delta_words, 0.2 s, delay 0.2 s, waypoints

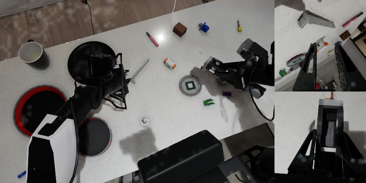R 273 548 256, -62 67 41, 65 13 75, 34. L -33 641 279, 41 73 55, -20 -51 83, 25. Camera 718, 0 95 32, 100 0 0

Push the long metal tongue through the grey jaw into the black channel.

R left 1 ccw 1 close 34 L right 2 down 3 near 1 tipnear 7 ccw 12 tipright 9 open 1
